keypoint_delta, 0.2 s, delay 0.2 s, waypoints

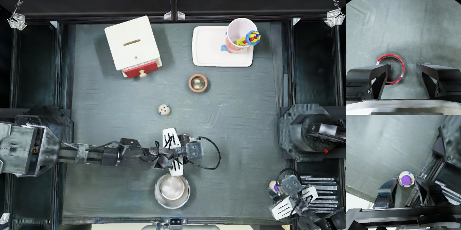R 350 829 -189, -18 93 33, 88 0 48, 39. L 34 827 -53, 50 86 9, 18 0 -98, 39. Camera 849, -1 100 8, 100 1 0

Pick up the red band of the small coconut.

R500500500535501518466500481 L500509502498502504499502495
